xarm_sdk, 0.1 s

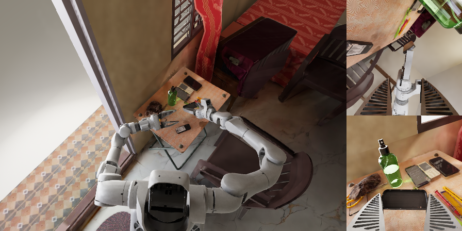R 664 -104 109, 61 54 -58, 56 -81 -18, 105. L 550 -4 154, 38 -93 0, 65 26 72, 68. Camera -123 -3 1322, 50 1 -86, 7 -100 3
right.set_servo_cartesian([664.2, -103.7, 109.1, -163.3, -52.5, 21.1])
right.set_gripper_position(742)
left.set_servo_cartesian([550.2, -3.6, 153.6, 90.2, 44.2, 22.3])
left.set_gripper_position(484)

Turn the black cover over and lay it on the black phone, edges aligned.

right.set_servo_cartesian([648.4, -115.7, 115.9, -151.2, -57.3, 12.8])
right.set_gripper_position(713)
left.set_servo_cartesian([550.3, -3.5, 153.4, 90.2, 44.3, 22.3])
left.set_gripper_position(486)
